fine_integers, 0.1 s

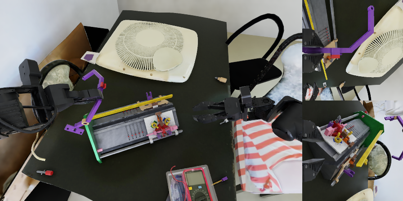R 494 -163 115, 24 87 -42, 96 -26 0, 36. L 507 212 288, 50 -55 -67, -8 -80 59, 12. Camera 142 78 750, 57 -8 -82, -13 -99 0
49411,-16325,11489,-17556,-13410,-11218,3644,50725,21204,28766,24064,1119,6805,1213

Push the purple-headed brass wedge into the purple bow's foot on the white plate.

49429,-16343,11491,-17558,-13409,-11226,3698,50453,18134,29724,22840,1808,6667,0
